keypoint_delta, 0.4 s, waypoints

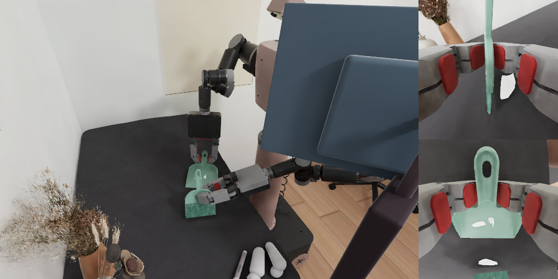R -23 755 903, -1 100 -8, 100 0 -10, 23. L -43 693 633, -95 26 -18, -8 36 93, 11. Camera 784, 0 56 83, 100 0 0

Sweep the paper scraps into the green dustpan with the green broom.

R499502499506501501497500502 L499517512500498498499501506
